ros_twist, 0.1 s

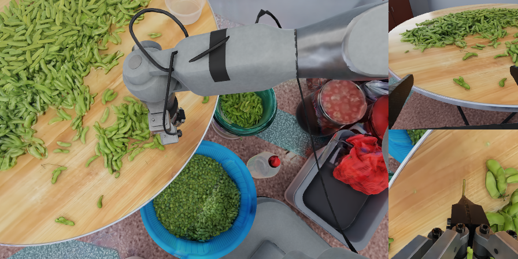R 516 -83 802, -9 6 -99, 56 83 0, 1. L 418 351 906, 93 -21 -29, -22 -98 0, 100. Camera 356 -15 1517, 16 -16 -97, -70 -71 1

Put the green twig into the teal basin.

right_twist: {linear: {x: -0.007, y: -0.142, z: 0.028}, angular: {x: 0.11, y: 0.02, z: -0.30}}
right_gripper: {position: 0.000}
left_twist: {linear: {x: 0.000, y: 0.000, z: 0.000}, angular: {x: 0.00, y: 0.00, z: 0.00}}
left_gripper: {position: 0.100}
